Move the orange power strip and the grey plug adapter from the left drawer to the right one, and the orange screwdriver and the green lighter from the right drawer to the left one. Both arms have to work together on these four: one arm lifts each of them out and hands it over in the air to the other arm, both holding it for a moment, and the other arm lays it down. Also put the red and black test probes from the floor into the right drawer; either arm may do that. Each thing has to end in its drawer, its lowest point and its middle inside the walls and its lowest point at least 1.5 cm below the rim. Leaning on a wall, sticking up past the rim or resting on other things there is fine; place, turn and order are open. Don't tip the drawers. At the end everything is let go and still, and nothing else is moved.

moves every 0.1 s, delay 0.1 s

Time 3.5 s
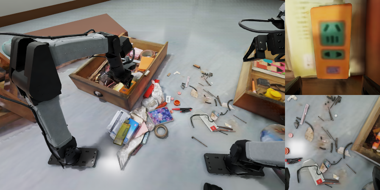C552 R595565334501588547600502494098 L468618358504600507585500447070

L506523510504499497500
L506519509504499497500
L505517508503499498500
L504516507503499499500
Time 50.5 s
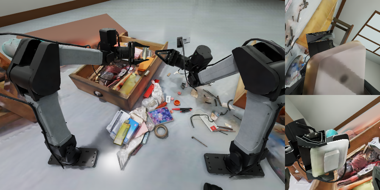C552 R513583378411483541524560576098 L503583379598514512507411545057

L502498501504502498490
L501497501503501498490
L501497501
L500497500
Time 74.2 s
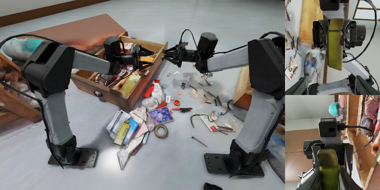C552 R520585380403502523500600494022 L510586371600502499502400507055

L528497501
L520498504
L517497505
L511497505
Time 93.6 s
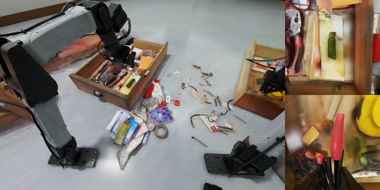C552 R647623345504600508582501443025 L471590368515595529589500455098

R512522514505501495490
R510519511504500496490
R508517509503500496490
R506510508502500497490
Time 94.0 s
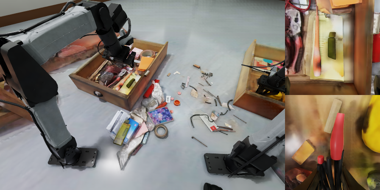C552 R649631347505599510582501442025 L471590368515595529589500455098

R505505507502500497490
R505501505502500497490
R504500504
R503499503
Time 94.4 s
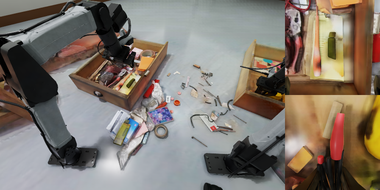C552 R649633348506599511582501442025 L471590368515595529589500455098

R503498503
R503498502
R502498502
R501499501
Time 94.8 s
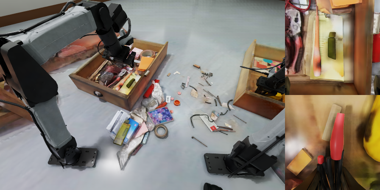C552 R650633348507599511582501442025 L471590368515595529589500455098

hold
hold
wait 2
R500499500500500500514
R499499500500500500509
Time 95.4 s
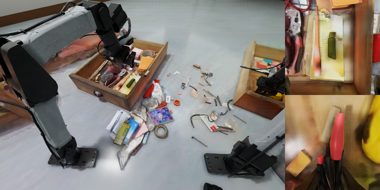C552 R650633348508599511581500442025 L471590368515595529589500455098

R500499500500500500508
hold
hold
hold
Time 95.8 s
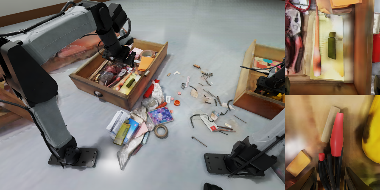C552 R650633348508599511581500442034 L471590368515595529589500455098

hold
R500491501
R500483500
R500466501
R500451501
R500434501505500496500
R498423498508500494500
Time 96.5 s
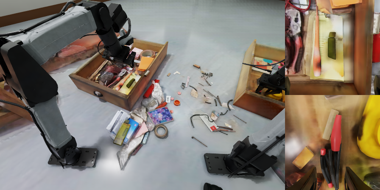C552 R651627349508599511581500442034 L471590368515595529589500455098

R496423496511500493500
R497427496512500492500
R497441497511500493540
R498451498509500494540
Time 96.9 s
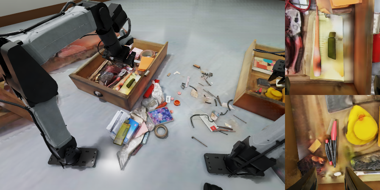C552 R650606348516597521581499442043 L471590368515595529589500455098

R499462499507499496540
R500468500505500498525
R500476500504499499516
R499482501503499499500
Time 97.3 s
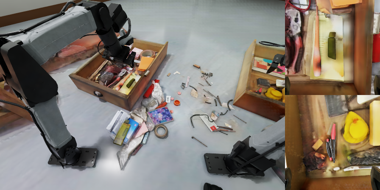C552 R650597348519595525581498442096 L471590368515595529589500455098

R498488500
R499488500503499500500
R500488501503500499500
R500488501504500499500
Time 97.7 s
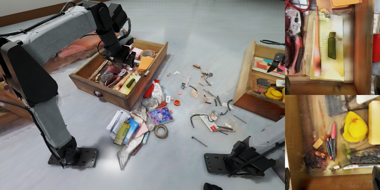C552 R650596348519595524581499442097 L471590368515595529589500455098

R500489502504499499500
R500490502503499499500
R501493501
R501496501
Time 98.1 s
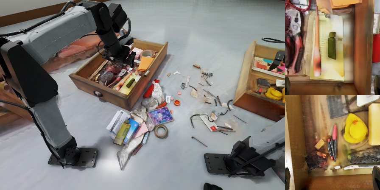C552 R649594348520594527582499442097 L471590368515595529589500455098

hold
hold
hold
hold
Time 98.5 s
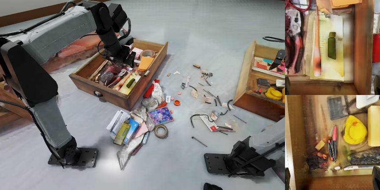C552 R650593348520594528582500442097 L471590368515595529589500455098

hold
hold
hold
hold
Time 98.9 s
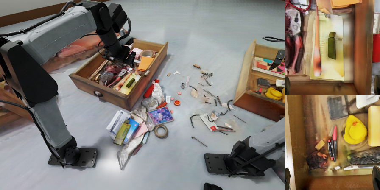C552 R650593348520594527582500443097 L471590368515595529589500455098

hold
hold
hold
hold
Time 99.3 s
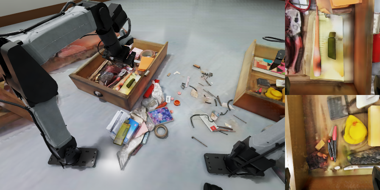C552 R650593348520594527582500443097 L471590368515595529589500455098

done
